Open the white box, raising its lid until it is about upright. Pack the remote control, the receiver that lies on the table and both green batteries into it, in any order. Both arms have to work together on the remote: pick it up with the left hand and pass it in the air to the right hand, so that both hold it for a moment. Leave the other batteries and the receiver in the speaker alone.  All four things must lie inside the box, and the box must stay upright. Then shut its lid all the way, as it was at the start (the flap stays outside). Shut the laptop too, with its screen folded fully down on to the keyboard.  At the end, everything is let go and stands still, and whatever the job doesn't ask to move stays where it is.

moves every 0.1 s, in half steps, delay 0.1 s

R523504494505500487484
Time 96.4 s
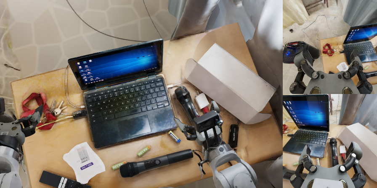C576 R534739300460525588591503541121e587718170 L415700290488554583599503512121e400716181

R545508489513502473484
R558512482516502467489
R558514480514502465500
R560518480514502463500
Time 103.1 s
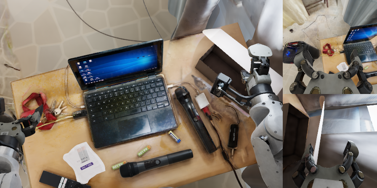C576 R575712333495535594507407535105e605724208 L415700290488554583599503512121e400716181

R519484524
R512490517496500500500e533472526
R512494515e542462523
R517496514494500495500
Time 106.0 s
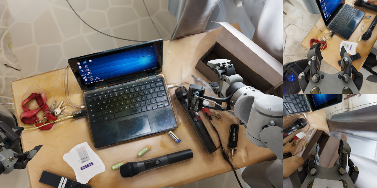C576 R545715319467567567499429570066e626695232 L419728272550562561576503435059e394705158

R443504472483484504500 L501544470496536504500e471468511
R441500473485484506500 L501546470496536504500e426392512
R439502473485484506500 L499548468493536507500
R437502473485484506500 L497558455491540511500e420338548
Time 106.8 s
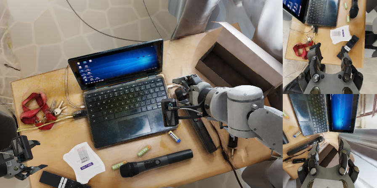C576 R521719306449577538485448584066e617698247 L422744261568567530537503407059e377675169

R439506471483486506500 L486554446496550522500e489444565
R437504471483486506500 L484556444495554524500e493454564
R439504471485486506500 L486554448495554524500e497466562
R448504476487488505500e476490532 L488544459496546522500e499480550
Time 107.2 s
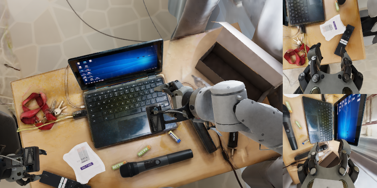C576 R509720299442578524479458588066e611699254 L422753253566575510510504401059e375669178

R467502484492492503500e493478523 L496522481499524512500
R490498499 L502516486499518506500
R502498504 L502520482499520508500
L504520482499520508500
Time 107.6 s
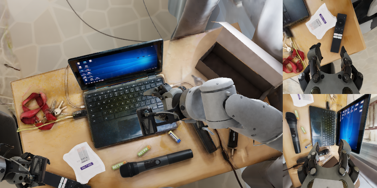C576 R503720297440578517475461589066e608698258 L421759248559580496489503401059e375666185

Re510480503 L503512488499514506500
Re511478505 L503510490500510504500e502484520
R504500504 L501510490500510504500e502480522
L501510490500512504500
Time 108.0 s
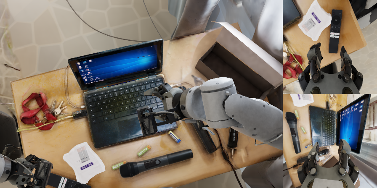C576 R503720297440578517475461589066e609696258 L421762245555583490480502402059e376666188

L501510492500512504500
L501510490500510504500
L501510492500508504500
Re508484503 L502506496e502486514
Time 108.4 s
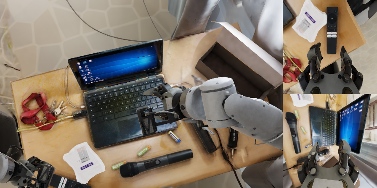C576 R503720297440578517475461589066e609695258 L421764244552584486473501404059e376664191

Re508486501 Le503486512
R504500502
hold
hold
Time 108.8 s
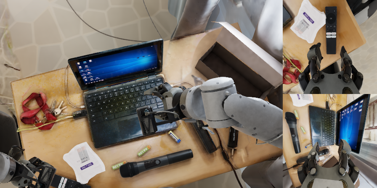C576 R503720297440578517475461589066e610694258 L421764243551585485471500404059e376663192

hold
hold
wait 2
L498510500
L496520500
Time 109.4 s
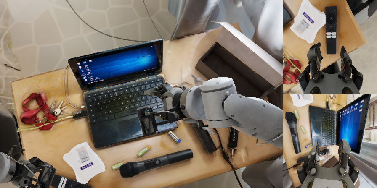C576 R503720297440578517475461589066e610694258 L421765243551585485471501404059e376663193

L492526497
L494518497
L496514498e504488521
L496514498e506486523
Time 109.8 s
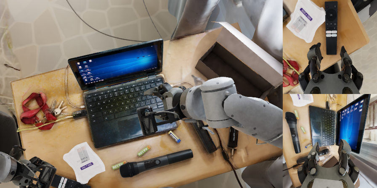C576 R503720297440578517475461589066e610694258 L421768244552584485471501404059e377664195

L490514497
L492514499
L496514500
L498512498
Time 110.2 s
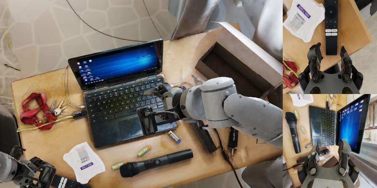C576 R503720297440578517475461589066e610694258 L420771244551585485471501404059e378662198

L498506498498500500460e504492515
L498502498500500500460e503490512
L496500500500500500460
L498500500500500500460
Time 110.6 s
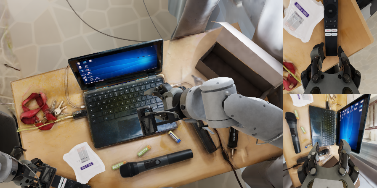C576 R503720297440578517475461589066e610694258 L420772243551585485471501404041e378662200

L500500500500500500460
L500500500500500500460
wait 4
L498492486
L493482473
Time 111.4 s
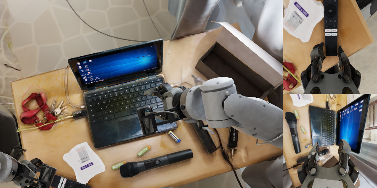C576 R503720297440578517475461589066e610694258 L420772243551585485471501404041e378661199

L500458480
L511438495
L523440525506496499490e498468486
L529450543508490499490e502470500
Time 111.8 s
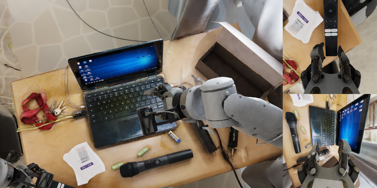C576 R503720297440578517475461589066e610694258 L421764240551585485472500404041e377658193

L531464550508490501490
L532472554510490501490
L534474558510488499490
Re504488502 L536474560510488499490e509480529
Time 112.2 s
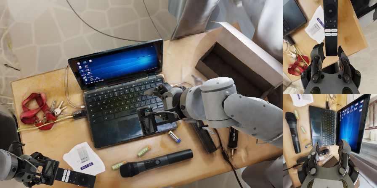C576 R503720297440578517475461589066e610694258 L426757250552585495480506402041e377654195

Re506488503 L536476560510488499490e510476533
L534476556510488501490
L534476554510488501490
L540472555510488499490
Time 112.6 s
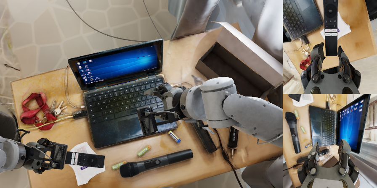C576 R503720297440578517475461589066e611692259 L433752262552585506490513401041e379651200

L542470555510488499490
L545470551510488499490
L547468549512486499490
L547466545512486499490
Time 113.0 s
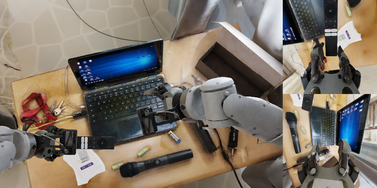C576 R503720297440578517475462589066e611692259 L441747273551584517500520402041e381650204

L550466542510486499490
L552464540512486499490
L554462536512486499490
L557462532512486499490
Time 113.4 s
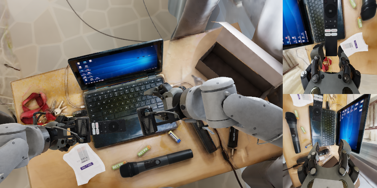C576 R503720297440578517475461589066e611692259 L451741281548583530512527405041e383648208

R488516503 L557462532512486499490
R477530506 L553464528510488499490
R478528498 L534476518506494501490
R480526498 L529480515506494501490
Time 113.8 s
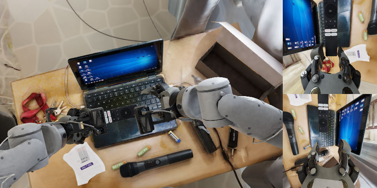C576 R501723298440578518475461589066e609694259 L460734287545580540522534408041e385646212

R480526502 L526480519506492501490e505508513
R478526498 L531480513506494499490e505508513
R482518496 L523486511504496498490
R486516496e493502505 L512494501
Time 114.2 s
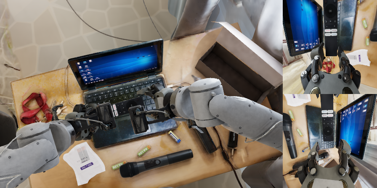C576 R497728299440578518475461589066e606697260 L465731291542579545526537411041e386646214

R488516499e493500505 L506496503
R490512501
R490510501
R488510501
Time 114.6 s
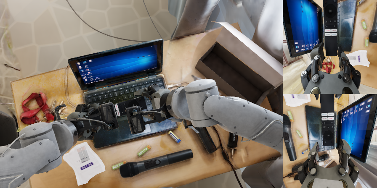C576 R496731299440578517475461589066e605697261 L466731291542579545526538411041e387646215

R488512499
R490510497
R494506495
R498504498
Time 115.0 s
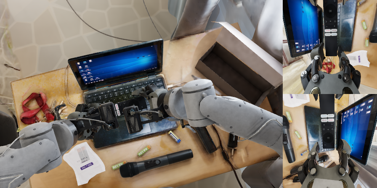C576 R494732300440578517475461589066e604698261 L466730291542578546526538411041e387646215

R498504498
R498504498
hold
hold
hold
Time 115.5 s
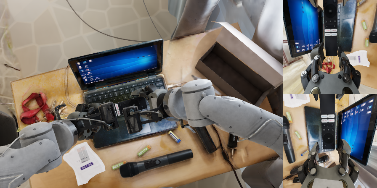C576 R494732299440578517475461589066e603699261 L466730291542578546526538411041e387646215

hold
R500500500500500500460
R500500500500500500460
R500500500500500500460
R500500500500500500460
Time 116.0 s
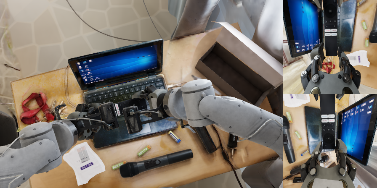C576 R494732299440578517475461589043e603699261 L466730291542578546526538411041e387646215

R500500500500500500460
R500500500500500500460
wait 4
L498500500500500500522
L498500500500500500522
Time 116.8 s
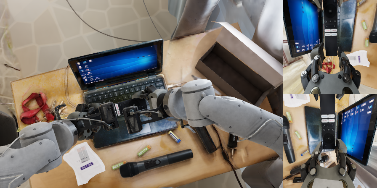C576 R494732299440578517475461589043e603699261 L466730291542578546526538411042e387646215

L500500500500500500520
L500500500500500500505
hold
hold
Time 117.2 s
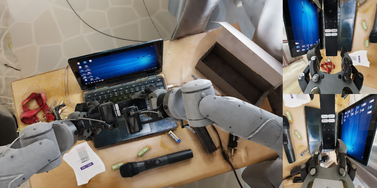C576 R494733299440578517475461589043e604698261 L466730291542578546526538411062e386646214

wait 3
R525500507 L487480487
R551502514 L477458475
R574504522500506498490 L463448474
R578506521498510496490 L456448475
R578504519497518494490 L446458482
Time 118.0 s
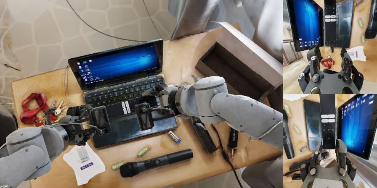C576 R503733302440578518477462589043e611695257 L461723286542578545526538411062e383644206

R577502516497522494490 L437466487
R577502516497524494490 L433472491e477520433
R579502517497526492490 L430474492e481524438
R579502515497526492490 L430474494
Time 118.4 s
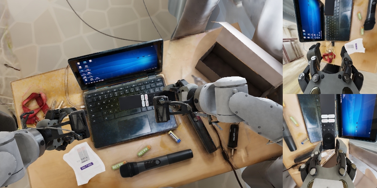C576 R518733305446581524490465593043e619688251 L449716283542579545525537411062e378645193

R577502514497526492490 L430474494
R577502514497528492490 L432472495
R577500514497526492490 L432472495
R579500515497526492490 L434474495
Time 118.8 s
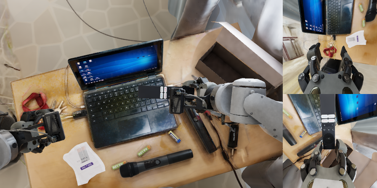C576 R532734308455584531506468595043e625681245 L435712281542579545525537411062e376649183

R579502517497528492490 L438474497
R577502514495528491490 L464484500
R577502512495526491490 L488492503
R579500517497526492490
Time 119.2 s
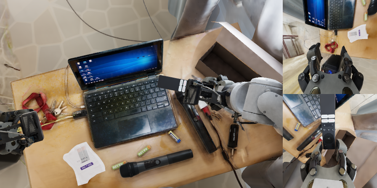C576 R547734311466587536522471593043e629673240 L426708280542578546526538411062e376651177

R581500517497528492490
R581500515497528492490
R579502515495526491490
R579502515495526491490
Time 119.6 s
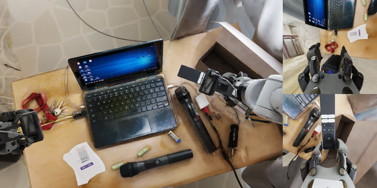C576 R562734315477589539538472588043e631667235 L426708280542578546526538411062e376651177

R577502514497528494490
R577508514497526494490
R577516514495524493490
R565536515497520494490
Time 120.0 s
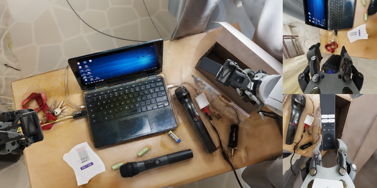C576 R576736318488591539552472581043e632664233 L426708280542578546526538411062e376651177

R553550516498514496490
R533564512496506498490
R519566512
R506546505
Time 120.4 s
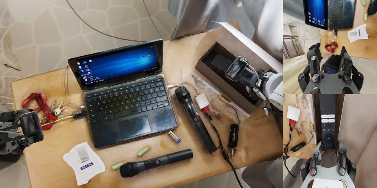C576 R586745321494592539558471576043e632665234 L426708280542578546526538411062e376651177

R504538502
R505536507
R506538505
R504528502
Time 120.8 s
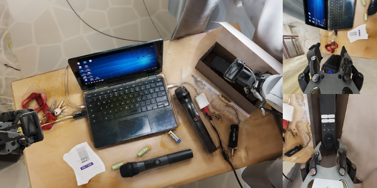C576 R587753323494592538558472577043e631669236 L426708280542578546526538411062e376651177

R504522502
R504520502
R504518502
R502516500
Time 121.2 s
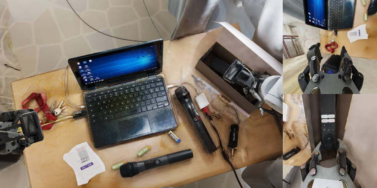C576 R588758323494592538558472577043e631671237 L426708280542578546526538411062e376650177

R502514500
R502514502 Le502488500
R502512502 Le502488500
R502508500500500500514
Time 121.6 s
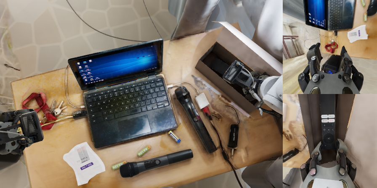C576 R588760324494592538558472577043e630672237 L426708280542578546526538411062e376650177

R502504500500500500505
hold
hold
hold
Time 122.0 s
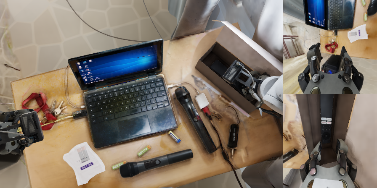C576 R588761324494592538558472577048e630673238 L426708280542578546526538411062e376649177

hold
hold
hold
hold
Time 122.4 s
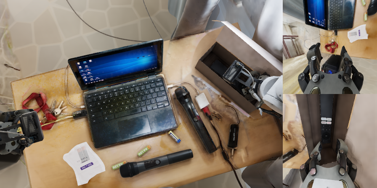C576 R588761324494592538558472577048e630672237 L426708280542578546526538411062e376649177

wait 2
R495474493
R489448489
R487428491
R489424493504502500500
R486442484506516505500
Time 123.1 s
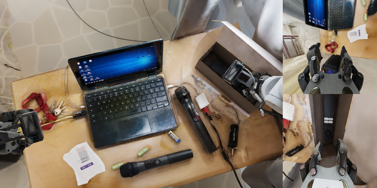C576 R586752321494593537558473577048e631668235 L426708280542578546526538411062e376649177

R480458478505530509500
R479482470503534510500
R479494472505534511500
R481500472505534511500
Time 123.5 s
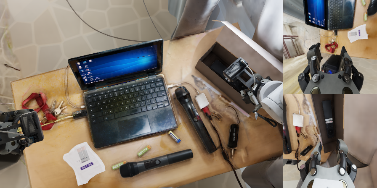C576 R582746317496591541575475561048e632664233 L426708280542578546526538411062e376649177

R481502470503534512500
R481502470503534512500
R481502472503536510500
R479504470503536510500
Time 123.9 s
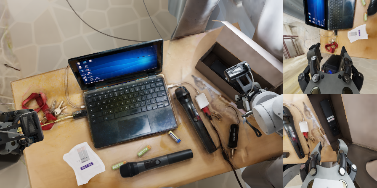C576 R579746312500590545590481538048e632662231 L426708280542578546526538411062e376649177

R475504469503534512500
R480514462503534512500
R486524458505534513500
R493536449503530510500
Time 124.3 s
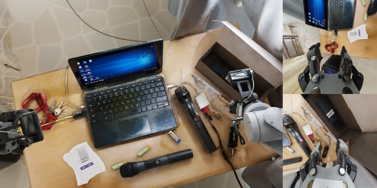C576 R576748306505588547599488512048e632663232 L426708280542578546526538411062e376649177

R502542446501526508500
R504528462500514504500
R505524468500510504500
R507526471502514504500
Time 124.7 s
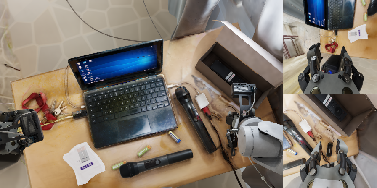C576 R576755297507588547600494496048e633663231 L426708280542578546526538411062e376649177

R508528467500514504500
R505518476500508502500
R502516480498506502500
R502514484500508502500
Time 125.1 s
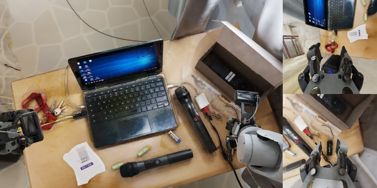C576 R577760293509588547599497488048e633663231 L426708280542578546526538411062e376649177

R502512484500506502500
R502512484498504502500
R502512486500504502500
R501510488500506500500
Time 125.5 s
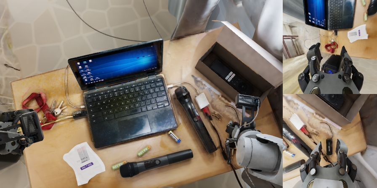C576 R578762290509588547599498484048e633664231 L426708280542578546526538411062e376649177

R500510486500506502500
R497506490
R499504494
hold
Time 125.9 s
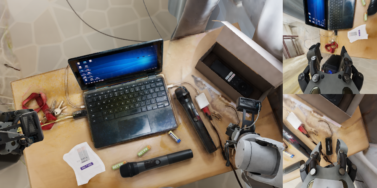C576 R578764289510588547598499481048e633664231 L426708280542578546526538411062e376649177

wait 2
R495510489498498500500
R494522481498496500500
R494518485
R498518486
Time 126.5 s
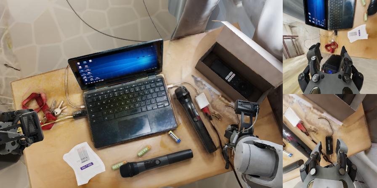C576 R577766286509588546598499483048e632665231 L426708280542578546526538411062e376649177

R497518490
R498520484
R499512490
R499510492
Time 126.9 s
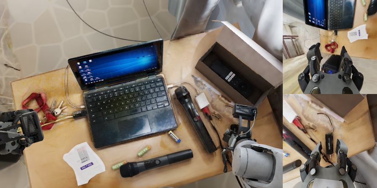C576 R576769284509588546599499483048e632667232 L426708280542578546526538411062e376649177

R499512494
R499514492
R499514490
R499512492
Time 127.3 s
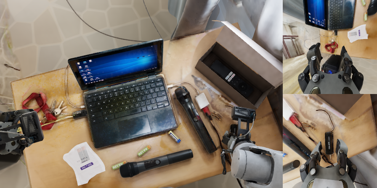C576 R576771283509588546599499483048e632668233 L426708280542578546526538411062e376649177

R501506494500500500460
R500502498500500500460
R500500500500500500465
R502500500500500500471
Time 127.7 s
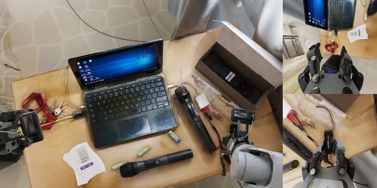C576 R576772282509588546599499483030e632669233 L426708280542578546526538411062e376649177

R502500500500500500471
R502500500500500500471
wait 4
R499476506
R497452510
